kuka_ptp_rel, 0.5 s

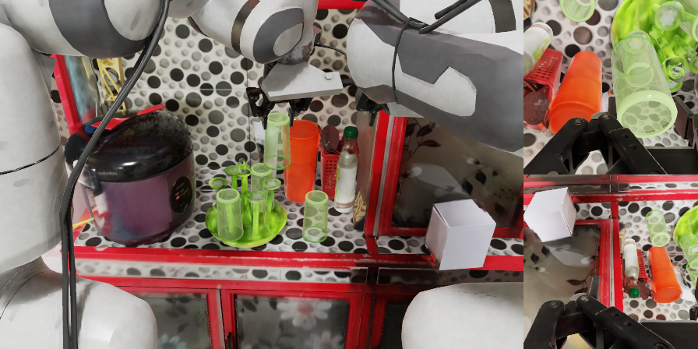R joints 3 -62 10 -160 5 127 8, 354 -177 407, 49 0 -87, 2 100 2, 87. L joints -13 7 -12 -115 18 134 -53, 592 18 287, 29 9 -95, -27 96 1, 53. Camera -308 -6 738, 84 6 -54, 5 -100 -2

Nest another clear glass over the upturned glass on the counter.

L: PTP_REL {A1 0.42, A2 1.21, A3 -3.53, A4 -1.56, A5 -3.59, A6 4.85, A7 17.30}
L: GRIP(12.5)
